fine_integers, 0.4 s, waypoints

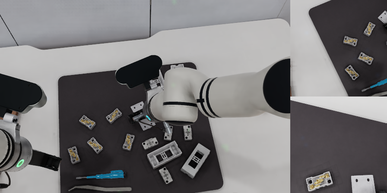R 433 -5 22, 36 13 -92, 34 -94 0, 47. L 294 201 167, 19 -9 -98, -42 -91 0, 21. Camera 92 34 789, 45 -6 -89, -13 -99 0
43338,-486,2169,-29717,-5178,-5868,4732,29434,20122,16705,30099,-6651,3176,2141

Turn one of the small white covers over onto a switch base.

43186,-665,2635,-29798,-5126,-5845,4784,29416,20126,16676,30096,-6654,3164,2177
